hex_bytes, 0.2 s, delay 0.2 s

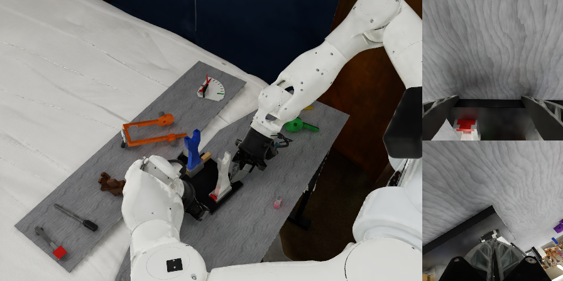R 58 860 555, -48 72 -50, 36 -35 -86, 0. L -47 884 496, 31 89 33, -72 0 69, 80. Camera 1038, 0 78 63, 100 0 0

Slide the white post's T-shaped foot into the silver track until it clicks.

7E481281B800800800FFF8108067FE800800800000
